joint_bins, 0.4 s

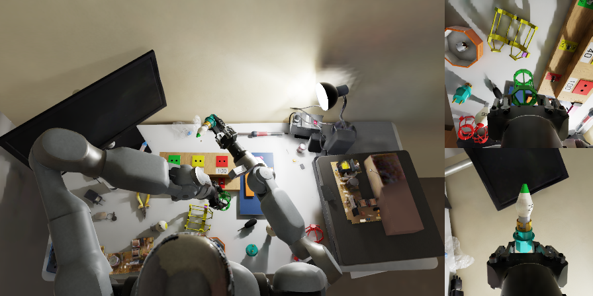R joints -52 65 -3 86 -38 14 7, 632 -40 236, 80 58 14, 14 -42 89, 34. L joints -35 -67 100 -114 81 -27 12, 353 -78 126, 10 -42 -90, 98 20 1, 53. Camera -20 -39 1305, 44 -3 -90, -2 -100 2

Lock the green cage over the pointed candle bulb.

130 130 127 124 128 131 130 0 113 148 136 103 149 140 144 28
